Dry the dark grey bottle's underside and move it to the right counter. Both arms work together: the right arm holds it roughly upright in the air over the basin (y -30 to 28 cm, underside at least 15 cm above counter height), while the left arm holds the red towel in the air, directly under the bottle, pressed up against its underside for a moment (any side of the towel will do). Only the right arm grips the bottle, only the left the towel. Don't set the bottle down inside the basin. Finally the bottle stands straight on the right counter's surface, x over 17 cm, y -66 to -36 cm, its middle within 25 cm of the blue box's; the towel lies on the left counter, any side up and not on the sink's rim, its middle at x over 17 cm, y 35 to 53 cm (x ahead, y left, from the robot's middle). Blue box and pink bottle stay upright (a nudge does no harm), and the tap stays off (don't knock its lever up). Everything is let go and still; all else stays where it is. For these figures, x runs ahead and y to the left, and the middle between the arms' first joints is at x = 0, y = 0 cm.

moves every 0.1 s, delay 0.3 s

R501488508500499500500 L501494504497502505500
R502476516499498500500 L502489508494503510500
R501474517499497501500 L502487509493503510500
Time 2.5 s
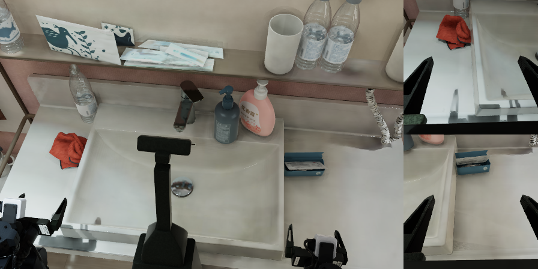C554 R562732347511524597599502488101 L397729366513526596599498487101

R499477521498497501500 L501488511493503510500
R498477525498496500500 L502488513492505511500
R499480523498498500500 L502490512493504509500
R494482526498496500500 L503490514493504509500
R495482529498498500500 L502491517492505511500
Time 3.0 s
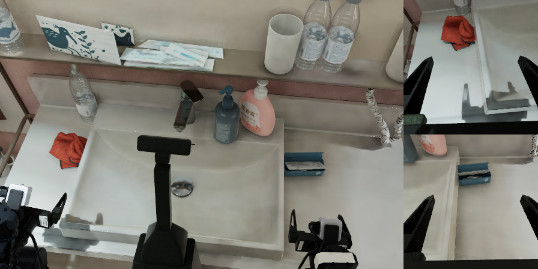C554 R563722354509524597599502490101 L398725370512536592598513483101

R495485526498498500500 L500492517493504509500
R492488527498498499500 L502493518493505508500
R488487531499497499500 L503494520492507510500
R480490529499493501500 L502495519493505508500
R485493528498497499500 L501497521492506508500
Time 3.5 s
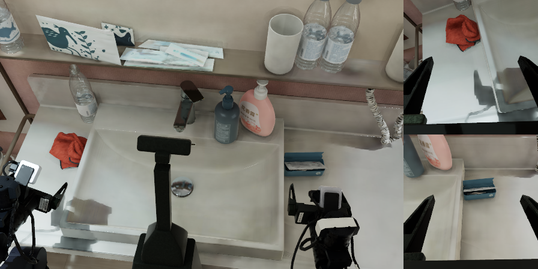C554 R561714365506526596600503493101 L398721376511548587593525475101

R482493530498497499500 L501499524492507510500
R482494527499497500500 L499499523493504508500
R480497526499497499500 L502502522492507507500
R476497528499497499500 L501503526492508509500
R477498524499497499500 L500503524493506507500
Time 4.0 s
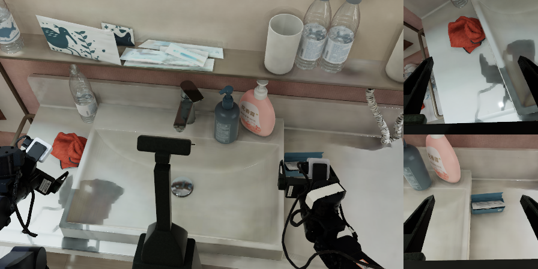C554 R555708379503527596600503496101 L399719387511561579584537460101

R475501523499497499500 L500506525492507507500
R472501524499497499500 L500509527491509508500
R474502521499497499500 L500509525492507506500
R472504519499497499500 L500512525492507505500
R469504519499497499500 L499514528492509507500
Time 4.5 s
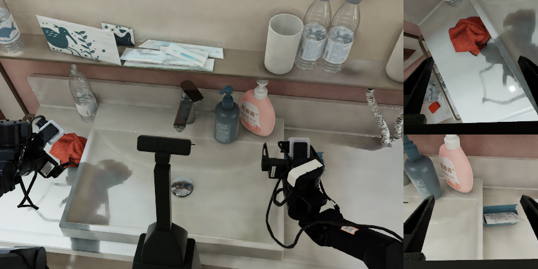C554 R545706391501528596600503499101 L399721398511571569572542445101

R471505517499497499500 L499514526493508506500
R470506515499497498500 L499518525492508505500
R469506513499497498500 L499519525492509505500
R468507512499497499500 L498519525492508504500
R474507509 L498517519493507503500
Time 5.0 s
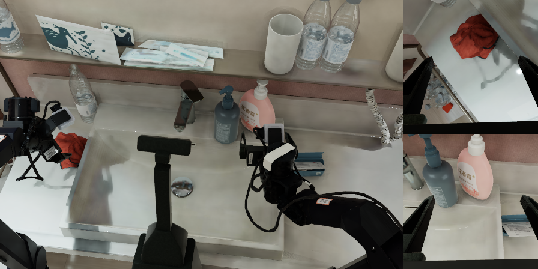C554 R533708399498529596600502502101 L398727410511581558559542431101

R479505506 L499514515495506502500
R483504504 L500512512496505502500
R486503503 L500510509497504501500
R488503502500498499500 L500508507498503501500
R490502502 L500507506498502501500
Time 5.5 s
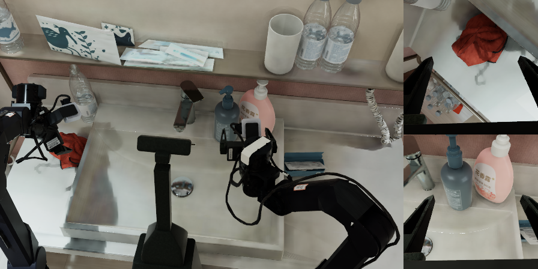C554 R522710404496530595600501504101 L397735419512587548547537420101

R491502502 L500507506498502501500
R491502501 L500507506498503501500
R491502501 L500507506498503501500
R493501501 L500505505
R495500501 L501503503
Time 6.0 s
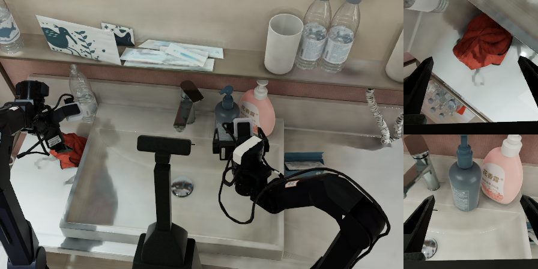C554 R517711405495529595600501504101 L396738422512589545543536417101

R497500500
R498500500
hold
hold
hold
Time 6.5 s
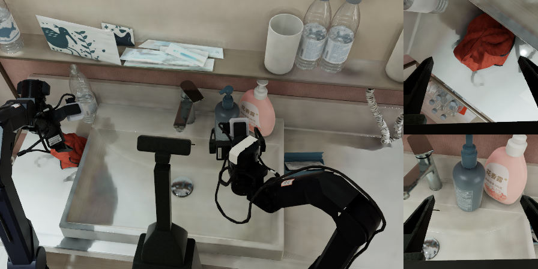C554 R516712405495530595600501505101 L396740423512589543541535416101

hold
hold
hold
hold
hold
R497502513500499500484 L499506501496507504500
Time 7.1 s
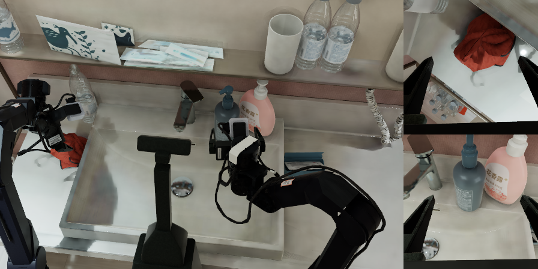C554 R515712405495530595600500505101 L396740424512589543541535416101

R495503525500499500484 L498512502493513507500
R497506534499501500475 L498516504492514508500
R497507535499501499482 L499516504492513508500
R498508533499501499477 L499515505492514508500
R498508531499501499485 L499515505493514508500
R499508528499501499492 L499517504492513508500
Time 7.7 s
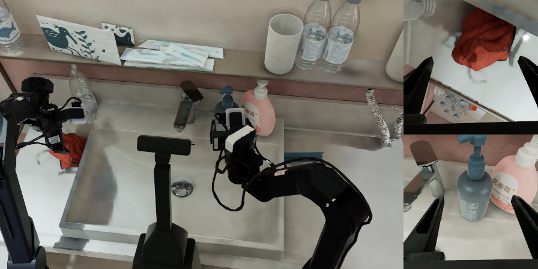C554 R513712413493529595600501507079 L395744424511593534525531408101

R500508525 L500519503491513507500
R501509523 L500527502489509505500
R501509523 L500533501488506504500
R501508518 L500530497490503503500
R502507514 L500524495493501502500
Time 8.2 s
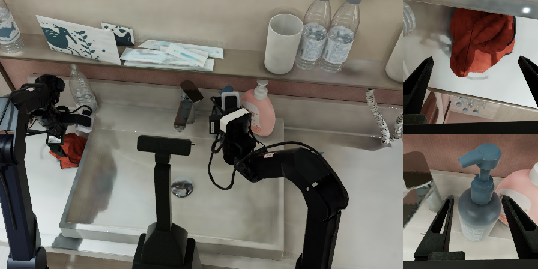C554 R511715428493529595600501507056 L395753426503598517496517402101

R502505511 L500518496
R503504510 L500518499
R502503506500500500460 L500513499500500500460
R502503503500500500460 L500506499500500500460
R503502501499500500460 L502502499500500499460
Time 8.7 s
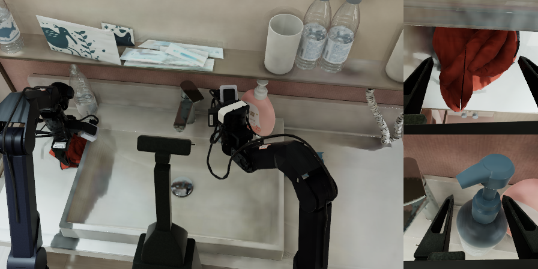C554 R510717434494529595600501506056 L395764425501600505492505400101

R502503500499500500472 L502501501500500499460
R502502500499500500472 L502501500500500499460
R502502500499500499472 L502501500500500499460
R502502500 L502501500500500499460
R502502500 L501500500500500500460
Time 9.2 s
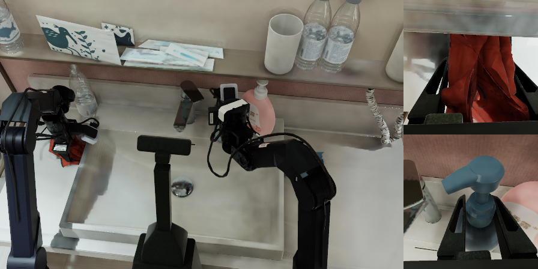C554 R511717436493529595600501507029 L394767425500600505492505400061

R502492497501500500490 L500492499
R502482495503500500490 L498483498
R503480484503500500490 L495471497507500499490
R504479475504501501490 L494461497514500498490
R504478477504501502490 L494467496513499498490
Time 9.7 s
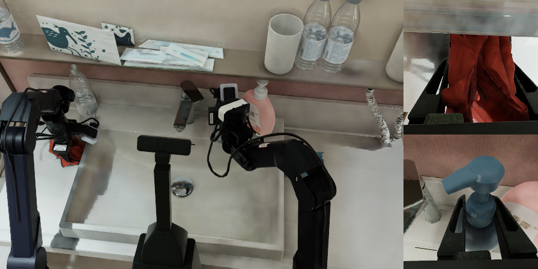C554 R511717436493529595600501507029 L394767424500600504492504400060

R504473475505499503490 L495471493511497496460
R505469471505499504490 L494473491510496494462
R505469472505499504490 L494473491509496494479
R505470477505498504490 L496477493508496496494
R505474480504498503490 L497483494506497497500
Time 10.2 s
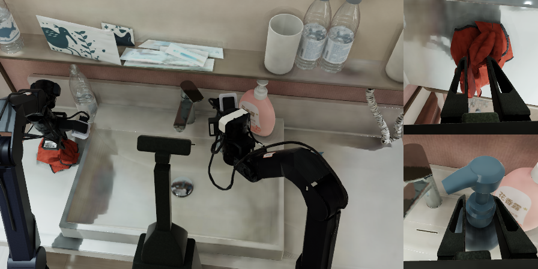C554 R511715425493531595600497508029 L392752422505598520494521402014

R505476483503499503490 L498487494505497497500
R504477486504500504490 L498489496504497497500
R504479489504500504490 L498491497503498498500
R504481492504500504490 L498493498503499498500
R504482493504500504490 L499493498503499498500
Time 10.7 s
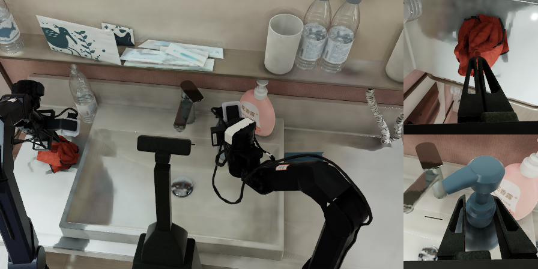C554 R512709414489531595599497512029 L391743419510595531500531405000

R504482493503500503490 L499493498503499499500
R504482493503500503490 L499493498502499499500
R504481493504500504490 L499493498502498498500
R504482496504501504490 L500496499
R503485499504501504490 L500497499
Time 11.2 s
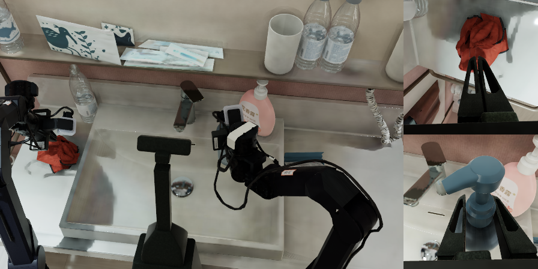C554 R512707410488531594599497514029 L390740418512593535503535406000

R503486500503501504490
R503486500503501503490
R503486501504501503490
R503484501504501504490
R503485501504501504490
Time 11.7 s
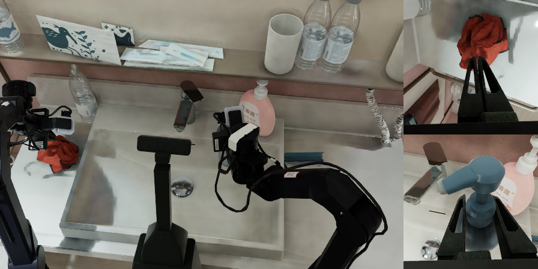C554 R512707409487531594599497514029 L390739418512592536504536407000

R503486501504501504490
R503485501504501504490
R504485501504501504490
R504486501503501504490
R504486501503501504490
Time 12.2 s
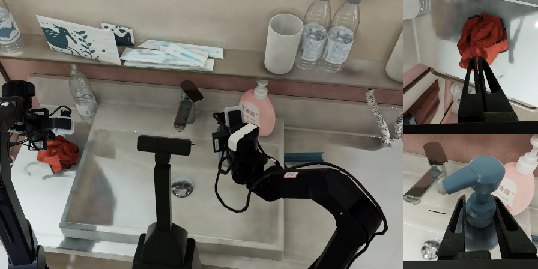C554 R512706409487530594599497514029 L390738417513592536505536407000

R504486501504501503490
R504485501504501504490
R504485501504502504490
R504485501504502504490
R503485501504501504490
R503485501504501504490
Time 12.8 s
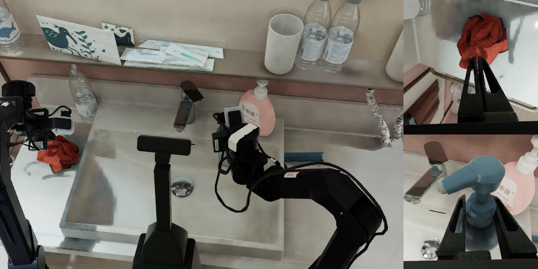C554 R512707409487531594599497515029 L390738417513592536505536407000

R503486501503501504490
R503485501503501504490 L498504502498500502540
R503485501504501504490 L496507505495500503540
R503485501504501504490 L495509506493500504540
R503485501504501504490 L495509507492500504540
R503486501504501504490 L495508507493501504540
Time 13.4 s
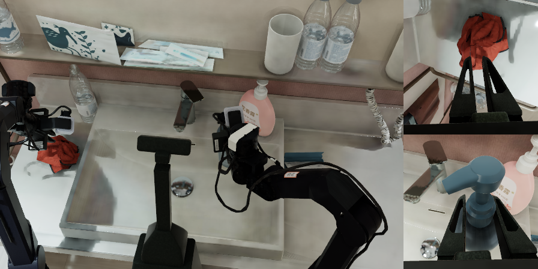C554 R512707409487531594599497514029 L389739418511593535505535406021

R503486501504501504490 L496507507494501504540
R503486501503501504490 L497506504495500503525
R503486501503501504490 L498506504495500502510
R503486501504501503490 L496506504495500503500
R503485501504501504490 L496506505495500503500
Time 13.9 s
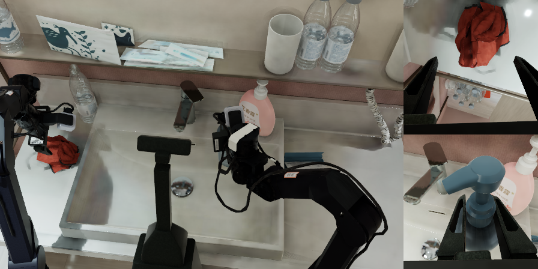C554 R512706409487530594599497514029 L387742420506597525503525403095

R503485501504501504490 L498504503497501502500
R503486501503501504490 L500502502
R503486501503501504490
R503486501504501504490
R503485501504501504490
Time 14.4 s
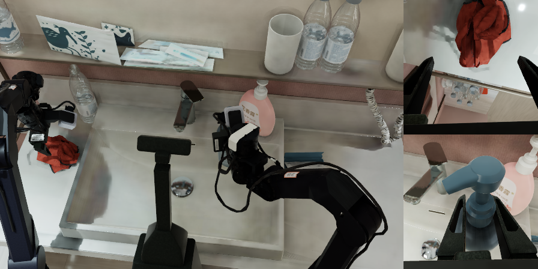C554 R512706409487530594599497514029 L385744422503598519503519402100

R503486501504501504490
R503486501503501504490
R503486501503501504490
R503486501504501504490
R503485501504501504490
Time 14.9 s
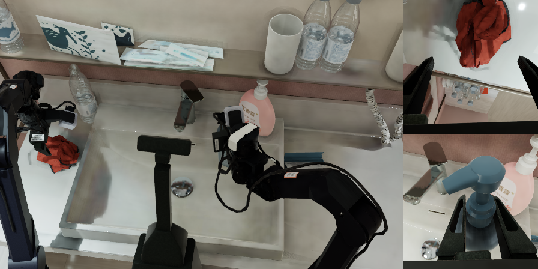C554 R512706409487530594599497514029 L386744422502598519503519402100

R503485501504501504490
R503486501503501504490
R503486501503501504490
R503486501504501504490
R503485501504501504490
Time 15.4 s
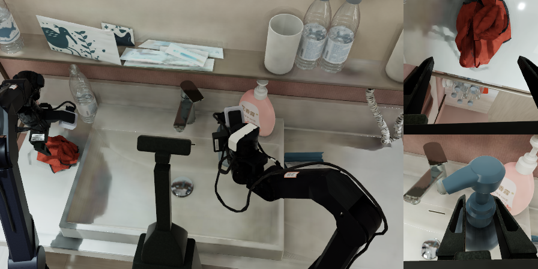C554 R512706409487530594599497514029 L386744422502598519502519402100

R504485501504501504490
R503486501503501504490
R503486501503501504490
R504486501504501504490
R504485501504501504490
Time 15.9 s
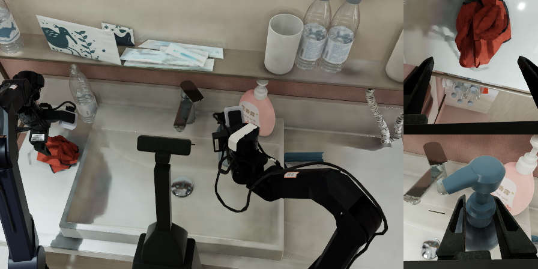C554 R512706409487531594599497514029 L386744422502598519502519402100

R504485501504501504490
R504485501504502504490
R504485501504502504490
R503485501504501504490 L500515500498500500500
R503486501503501504490 L500530500496500500500
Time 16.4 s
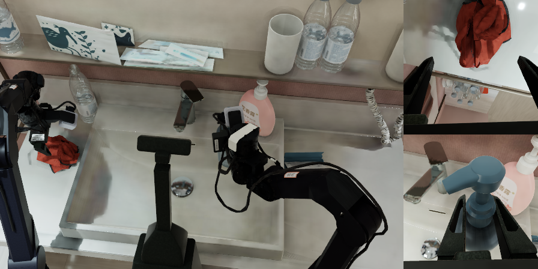C554 R512706409487531594599497515029 L386744422502598519502519402100

R503486501503501504490 L500535499495499500500
R503486501504501504490 L499534498493499501500
R503485501504501504490 L500533499492500501500
R503485501504501504490 L501528497493500501500
R503486501503501504490 L500523495494500500500
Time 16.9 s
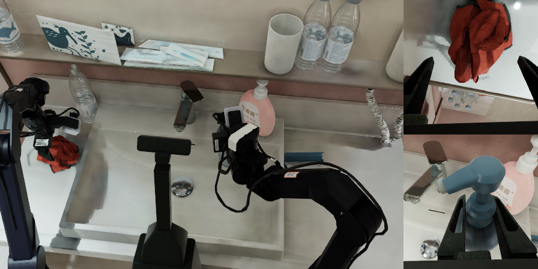C554 R512707409487531594599497514029 L385754422502599514502514401100

R503486501503501504490 L500518497
R503486501504501504490 L500518499
R503485501504501504490 L500513499500499500460
R503485501504501504490 L501506499500499500460
R503486501504501504490 L500501500500500500460
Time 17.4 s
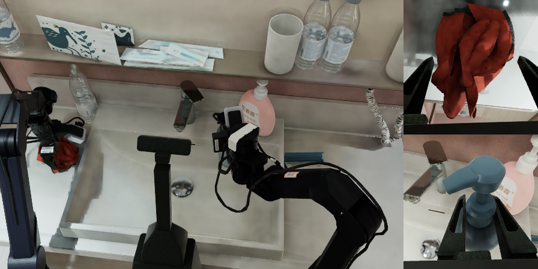C554 R512707409487531594599497514029 L385766421501600505502505400100

R503486501504501504490 L500500501500500500460
R503486501503501504490 L500500500500500500460
R503486501503501504490 L500500500500499500460
R503486501503501503490 L500500500500499500460
R503485501504501504490 L499492500
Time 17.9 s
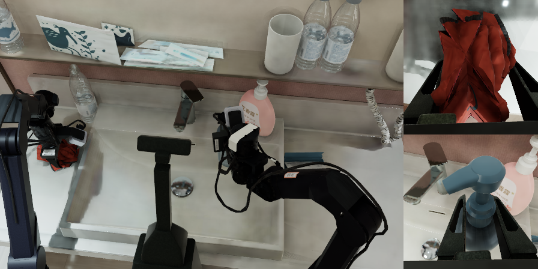C554 R512706409487530594599497514029 L385768421501600505502505400068

R503485501504501504490 L499484499
R503485501504501504490 L498474499505500499490
R503486501504501504490 L498466499510500499490
R503486501504501504490 L498475499508499499490
R504486501504501504490 L500490500504500500490
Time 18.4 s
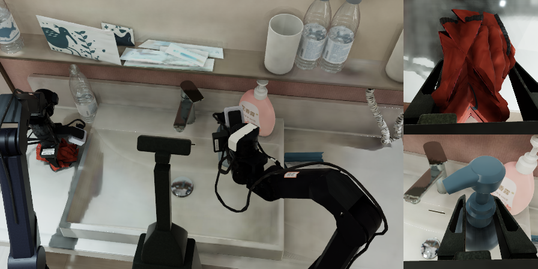C554 R512706409487531594599497514029 L386766420501600503502503400067

R503486501503501504490
R504486501503501504490
R504485501504501504490
R504485502504501504490
R504485502504502504490
